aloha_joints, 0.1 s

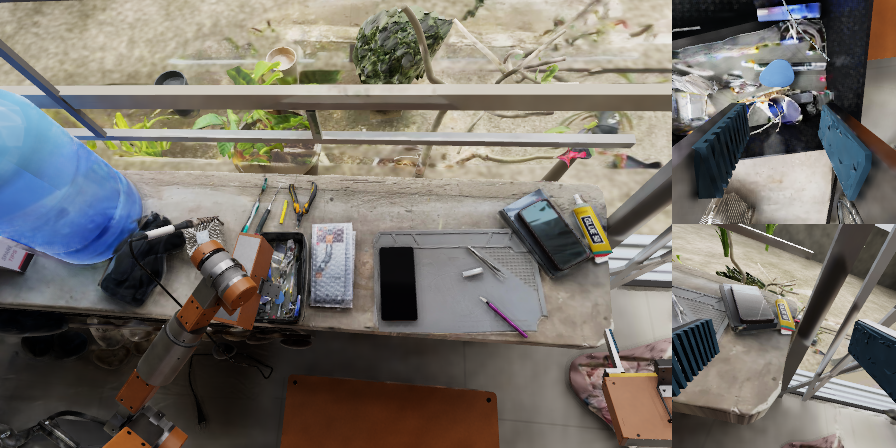R joints 70 -69 -83 -118 14 29 -8, 392 -401 143, 94 -1 -35, 10 -96 27, 88. L joints -110 -85 126 -105 -18 118 56, 438 278 65, 0 1 -100, -99 14 0, 45. Camera 304 33 870, 34 12 -93, 8 -99 -10
[-1.922, -1.482, 2.199, -1.834, -0.307, 2.057, 0.978, 0.52, 1.215, -1.206, -1.448, -2.064, 0.239, 0.505, -0.140, 1.00]

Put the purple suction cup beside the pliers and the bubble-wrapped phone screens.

[-1.905, -1.476, 2.205, -1.824, -0.299, 2.031, 0.984, 0.51, 1.211, -1.203, -1.448, -2.058, 0.239, 0.496, -0.139, 1.00]
